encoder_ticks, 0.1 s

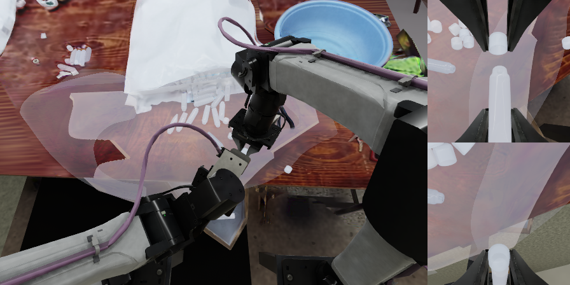R joints 26 112 85 -73 -14 57, 271 -49 91, -26 15 -95, -53 -85 1, 16. L joints -59 72 26 0 -19 -18, 210 -11 84, 62 -40 -68, -54 -84 0, 16. Camera 67 10 574, 42 4 -91, 3 -100 -3
2348,3320,3014,1218,1885,2697,16,1381,2864,2342,2052,1834,1839,16

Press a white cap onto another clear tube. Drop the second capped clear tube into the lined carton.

2349,3315,3011,1220,1883,2701,0,1381,2861,2346,2053,1833,1837,2
